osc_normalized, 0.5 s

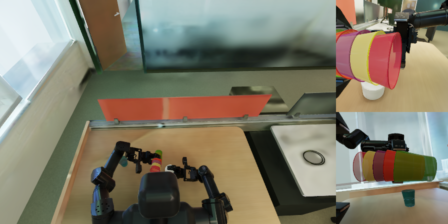R 357 -26 202, 10 99 7, -12 9 -99, 107. L 451 24 197, -4 -88 -47, -12 47 -88, 76. Camera -94 -27 1415, 64 -3 -77, -4 -100 1

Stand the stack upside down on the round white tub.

[0.016, 0.083, 0.007, 0.049, 0.018, 0.006, -1.00, -0.001, -0.004, 0.000, -0.006, 0.001, 0.003, -0.18]
